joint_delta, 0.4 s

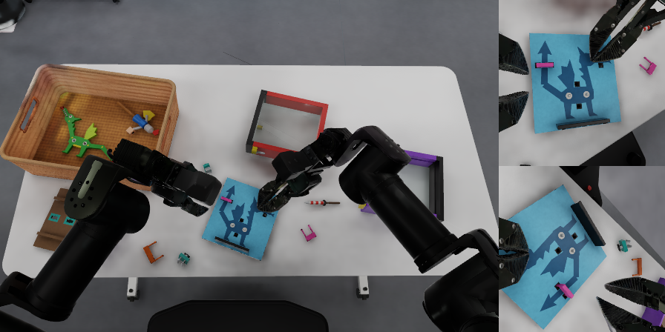R joints -41 -28 51 -71 6 -8 81, 394 -49 31, -33 56 -76, 86 51 1, 0. L joints -18 25 -29 -108 -43 13 -93, 390 81 69, -2 -38 -93, -91 39 -14, 22. Camera 146 -6 872, 39 -1 -92, 2 -100 2

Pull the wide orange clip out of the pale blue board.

R502501502502502503499500 L427474469591558530489499
